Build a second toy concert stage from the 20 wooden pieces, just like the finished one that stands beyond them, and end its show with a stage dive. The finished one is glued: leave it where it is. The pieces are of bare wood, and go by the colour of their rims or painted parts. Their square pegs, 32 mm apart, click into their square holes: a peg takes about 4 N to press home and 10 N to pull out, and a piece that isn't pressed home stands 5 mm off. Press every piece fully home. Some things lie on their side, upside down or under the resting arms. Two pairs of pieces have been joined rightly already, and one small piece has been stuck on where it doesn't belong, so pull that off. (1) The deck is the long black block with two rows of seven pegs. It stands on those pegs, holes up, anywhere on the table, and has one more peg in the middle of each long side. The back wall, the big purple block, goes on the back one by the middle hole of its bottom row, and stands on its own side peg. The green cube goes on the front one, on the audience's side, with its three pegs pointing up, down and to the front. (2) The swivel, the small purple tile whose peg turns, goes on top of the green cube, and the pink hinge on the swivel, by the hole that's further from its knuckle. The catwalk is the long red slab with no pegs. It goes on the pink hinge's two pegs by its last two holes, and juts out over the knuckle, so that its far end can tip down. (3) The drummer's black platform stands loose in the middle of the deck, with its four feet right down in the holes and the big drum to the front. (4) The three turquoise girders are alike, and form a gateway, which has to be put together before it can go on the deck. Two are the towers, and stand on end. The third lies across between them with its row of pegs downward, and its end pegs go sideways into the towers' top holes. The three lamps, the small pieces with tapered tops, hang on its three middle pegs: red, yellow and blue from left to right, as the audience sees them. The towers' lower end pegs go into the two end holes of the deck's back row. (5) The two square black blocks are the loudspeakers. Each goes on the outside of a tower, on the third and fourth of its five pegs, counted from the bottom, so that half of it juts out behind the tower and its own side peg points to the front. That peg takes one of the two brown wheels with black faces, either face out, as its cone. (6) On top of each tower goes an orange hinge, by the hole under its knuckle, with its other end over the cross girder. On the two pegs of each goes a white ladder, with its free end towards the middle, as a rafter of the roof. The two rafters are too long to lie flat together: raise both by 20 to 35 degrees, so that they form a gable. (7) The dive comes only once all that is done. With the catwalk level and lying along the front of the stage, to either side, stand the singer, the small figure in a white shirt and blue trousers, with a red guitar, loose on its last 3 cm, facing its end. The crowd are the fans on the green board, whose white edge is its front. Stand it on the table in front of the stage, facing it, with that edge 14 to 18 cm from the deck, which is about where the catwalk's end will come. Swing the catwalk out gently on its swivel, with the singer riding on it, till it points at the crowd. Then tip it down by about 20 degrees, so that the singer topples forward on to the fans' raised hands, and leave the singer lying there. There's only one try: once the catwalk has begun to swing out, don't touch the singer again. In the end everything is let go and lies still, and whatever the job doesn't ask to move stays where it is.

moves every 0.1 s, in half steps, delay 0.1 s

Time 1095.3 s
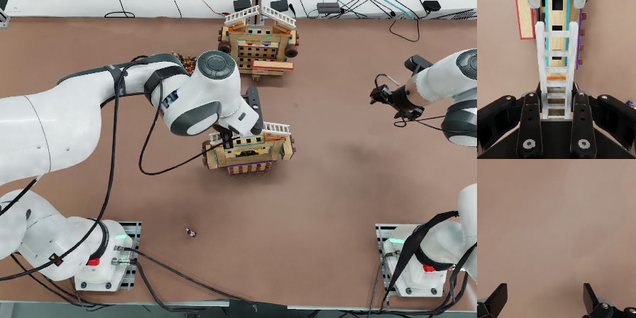C571 R613713369495596526586518451088e711634280 L485700337505600502514502401032e391591270

L494492498500502472490
L494492498500502474490
L494492498502502476490
L494494498502502478490
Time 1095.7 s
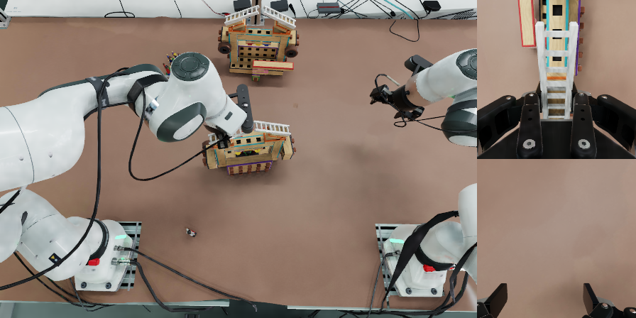C571 R613713369495596526586518451088e711634280 L485699337515599503514501401032e387590266

L494494498500502482490
L494496498500502484490
L496496498500502488490
L496496498500502490490
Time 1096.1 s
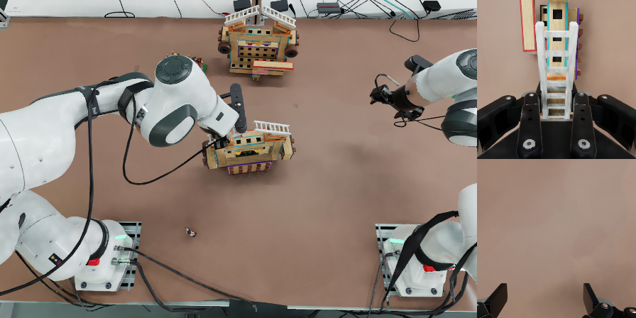C571 R613713369495596526586518451088e711634280 L484699337523597504514501401032e384590263

L496498498500502492490
L496498498498502494490
hold
hold
